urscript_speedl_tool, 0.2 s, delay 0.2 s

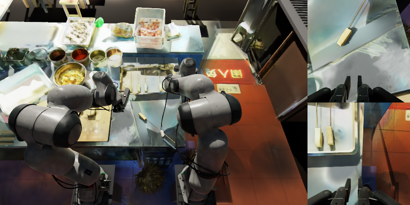R 222 1085 745, 5 98 20, 100 -6 3, 17. L -181 1105 587, 23 97 -5, -21 0 -98, 17. Camera 1255, 2 86 50, 100 -3 0

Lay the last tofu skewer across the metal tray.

speedl(in_tool([-0.098, 0.067, -0.055, 0.00, 0.02, 0.02]), a=5) # right
rq_move(205) # right
speedl(in_tool([0.068, -0.035, 0.052, -0.07, 0.02, 0.36]), a=5) # left
rq_move(207) # left
